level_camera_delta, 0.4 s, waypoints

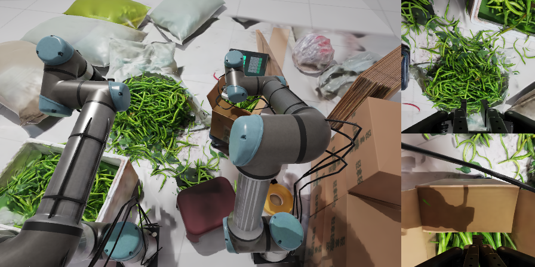R 167 841 790, 13 97 22, -86 0 52, 1. L -373 608 620, -2 89 45, -100 0 -5, 25. Camera 1228, 0 82 57, 100 0 0

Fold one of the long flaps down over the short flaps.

R461461593500500500499 L499500499500500500499
